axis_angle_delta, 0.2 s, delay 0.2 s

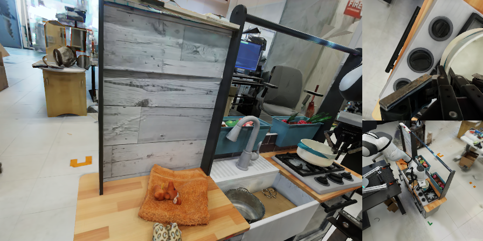R 569 -314 220, 0 1 -100, 86 50 0, 7. Camera 270 496 497, 84 -40 -37, -36 -92 16

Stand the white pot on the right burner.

position: 1.2 -6.9 0.5; rotation: -0.03 0.01 -1.00 20.4; gripper: 0.0
